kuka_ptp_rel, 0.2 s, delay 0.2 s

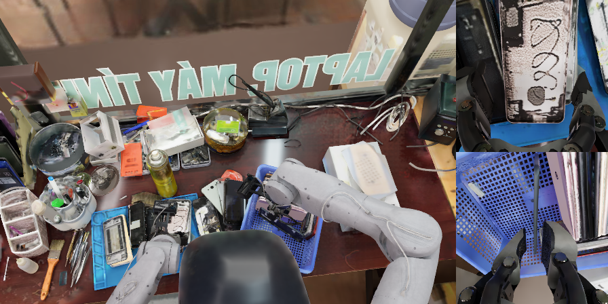R joints 5 -55 -16 -87 -3 2 73, 434 -161 125, 0 1 -100, 80 -60 -1, 17. L joints 77 -67 -57 -106 73 28 -66, 412 164 42, 50 -3 -86, -12 -99 -4, 89. Camera 33 13 1332, 45 -3 -89, -5 -100 0

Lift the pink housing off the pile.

R: PTP_REL {A1 2.65, A2 -0.04, A3 -1.81, A4 -0.62, A5 1.88, A6 0.05, A7 -0.20}
R: GRIP(16.8)
L: PTP_REL {A1 0.09, A2 -0.03, A3 0.05, A4 0.13, A5 -0.02, A6 0.01, A7 0.24}
L: GRIP(87.3)
